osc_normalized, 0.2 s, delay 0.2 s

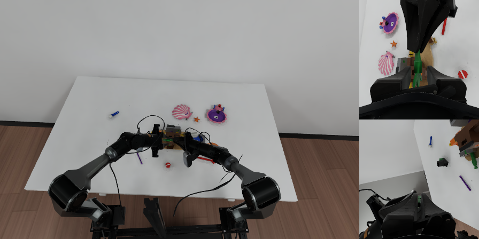R 297 -23 230, 45 86 -26, -25 -16 -96, 4. L 294 28 229, 42 -54 -73, -86 1 -50, 25. Camera -156 -22 1053, 57 -2 -82, 1 -100 3

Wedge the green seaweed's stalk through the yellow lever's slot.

[0.000, 0.000, 0.000, 0.000, 0.000, 0.000, 1.00, 0.007, -0.011, -0.016, 0.000, 0.000, 0.000, 0.49]
